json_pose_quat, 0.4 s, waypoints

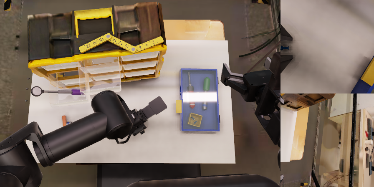R 365 -224 351, 81 12 -57, 14 -99 -1, 107. L 235 50 18, 12 -17 -98, -84 -54 -1, 26. Camera 164 49 975, 18 0 -98, -1 -100 0
{"right": {"position": [0.365, -0.224, 0.351], "rotation": [0.036, -0.883, -0.059, -0.463], "gripper": 0.107}, "left": {"position": [0.235, 0.050, 0.018], "rotation": [0.047, 0.873, -0.476, 0.092], "gripper": 0.026}}

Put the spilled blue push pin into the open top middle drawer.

{"left": {"position": [0.234, 0.051, 0.017], "rotation": [0.047, 0.874, -0.476, 0.091], "gripper": 0.022}}
